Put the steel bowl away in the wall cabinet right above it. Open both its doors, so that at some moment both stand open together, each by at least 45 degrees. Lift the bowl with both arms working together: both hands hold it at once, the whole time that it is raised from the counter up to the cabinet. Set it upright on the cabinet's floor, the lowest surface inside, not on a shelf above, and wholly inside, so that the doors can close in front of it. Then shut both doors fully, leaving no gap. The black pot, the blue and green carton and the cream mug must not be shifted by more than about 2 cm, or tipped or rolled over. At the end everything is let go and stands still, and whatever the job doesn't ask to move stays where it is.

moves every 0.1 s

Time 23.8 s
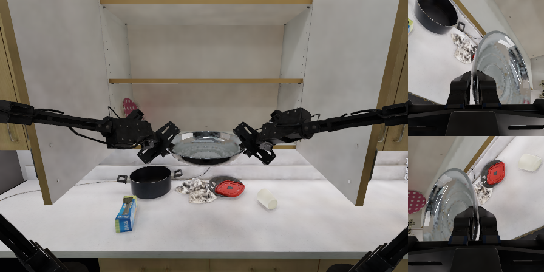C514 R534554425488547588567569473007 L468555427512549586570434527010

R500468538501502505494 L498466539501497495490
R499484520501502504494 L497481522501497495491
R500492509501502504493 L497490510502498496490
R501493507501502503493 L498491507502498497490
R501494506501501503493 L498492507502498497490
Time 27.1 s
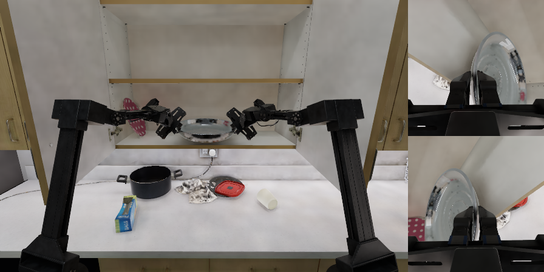C514 R534553483488547587564571471008 L468552485512549586567431529011

R499499533 L498500533
R499499527 L497499528
R498498522 L497500523
R498496518 L498498519
R498493512 L498496513
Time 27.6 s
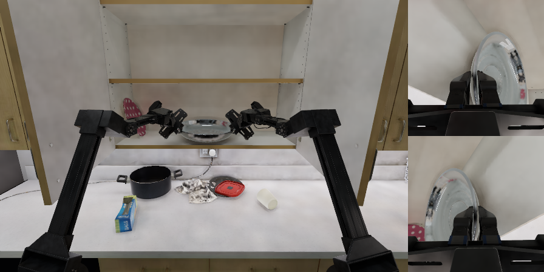C514 R534555495488547587564571470008 L468555496512549587567431529011

R498495510 L498497510
R498496508 L497498509
R498497507 L497500508
R498498506 L498499506
R498498505 L497500506
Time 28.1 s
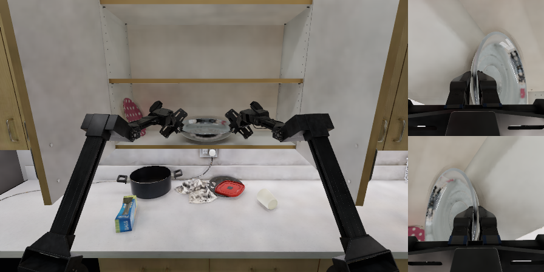C514 R534555498487546588564571471008 L468555500513548587567431528011

R499497504501500500506 L497500505500499501506
R498499503 L498500503
R499498502500500500508 L498501502500500501508
R499498502 L498501502
R498498502 L499501502
